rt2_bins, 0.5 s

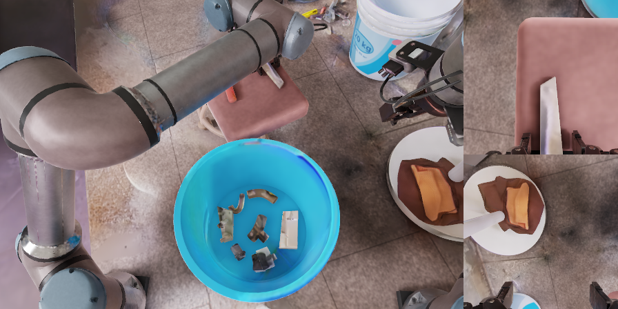R 353 -286 349, 31 -12 -94, -12 98 -16, 87. L 627 0 195, 0 0 -100, -50 87 0, 51. Camera -2 -11 874, 45 13 -88, 6 -99 -11

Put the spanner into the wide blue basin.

0 128 128 128 128 128 128 1 128 128 127 128 128 126 228
